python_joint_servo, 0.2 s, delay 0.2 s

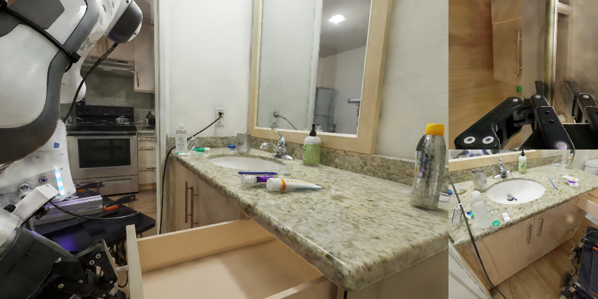R joints -72 48 -43 -118 83 105 -57, -73 -524 -79, 66 -16 -74, 66 -35 66, 27. Camera -207 -820 192, 80 59 -14, 60 -80 3
arm.servo_j([-1.263, 0.840, -0.746, -2.054, 1.450, 1.841, -0.999])
arm.gripper.move(0.027)

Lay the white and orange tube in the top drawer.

arm.servo_j([-1.219, 0.748, -0.811, -2.084, 1.350, 1.823, -0.966])
